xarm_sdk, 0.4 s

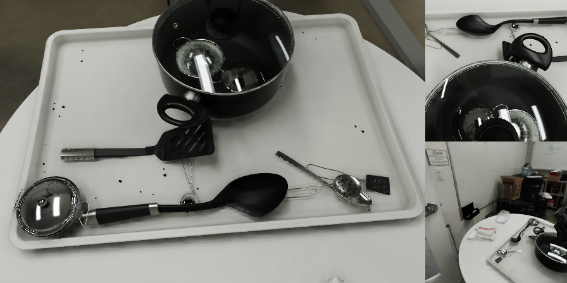R 477 18 165, 59 -3 -81, 1 -100 5, 42. Camera 901 0 539, -45 0 -89, 0 100 -1
arm.set_servo_cartesian([476.6, 18.3, 165.5, 176.7, -36.1, 2.5])
arm.set_gripper_position(484)

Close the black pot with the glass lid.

arm.set_servo_cartesian([482.4, 75.6, 167.3, 180.0, -37.9, 2.2])
arm.set_gripper_position(0)
